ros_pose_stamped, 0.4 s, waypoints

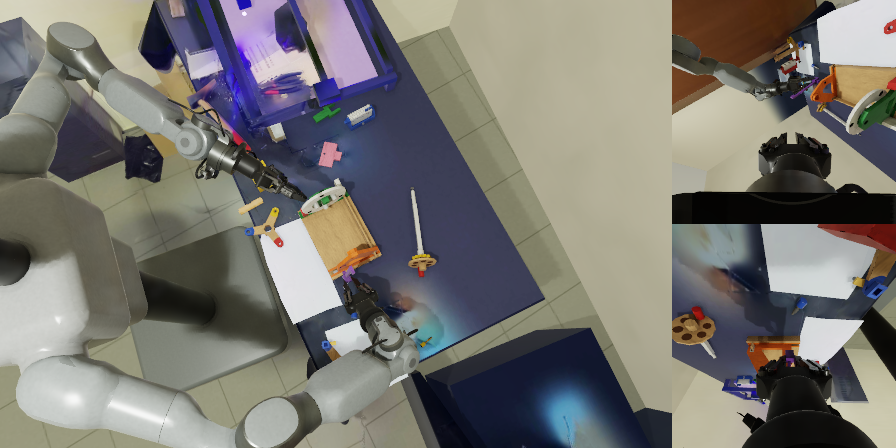R 553 -172 89, -7 71 -70, -99 -11 -1, 20. L 505 29 317, 63 -75 -20, 30 47 -83, 22. Camera 461 -308 1344, 9 23 -97, 93 -36 0
right_pose: {position: {x: 0.5531, y: -0.1718, z: 0.0893}, orientation: {x: -0.688, y: 0.615, z: 0.283, w: 0.263}}
right_gripper: {position: 0.0198}
left_pose: {position: {x: 0.5046, y: 0.0289, z: 0.3175}, orientation: {x: -0.055, y: 0.771, z: -0.511, w: 0.375}}
left_gripper: {position: 0.0223}

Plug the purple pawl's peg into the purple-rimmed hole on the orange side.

right_pose: {position: {x: 0.5578, y: -0.1680, z: 0.0796}, orientation: {x: -0.689, y: 0.614, z: 0.287, w: 0.256}}
right_gripper: {position: 0.0000}
left_pose: {position: {x: 0.5045, y: 0.0290, z: 0.3175}, orientation: {x: -0.055, y: 0.771, z: -0.512, w: 0.375}}
